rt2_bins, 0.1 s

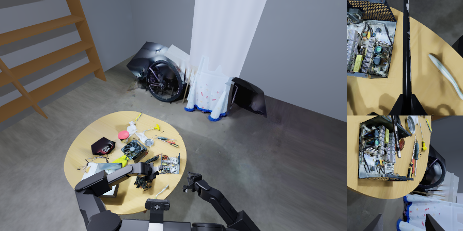R 367 -158 176, 74 52 -42, 50 -1 86, 40. L 380 50 151, 22 -53 -82, -97 -16 -16, 7. Camera -82 -57 1214, 69 1 -73, 4 -100 2

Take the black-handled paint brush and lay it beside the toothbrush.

0 122 123 132 128 128 127 103 114 136 120 127 134 148 255
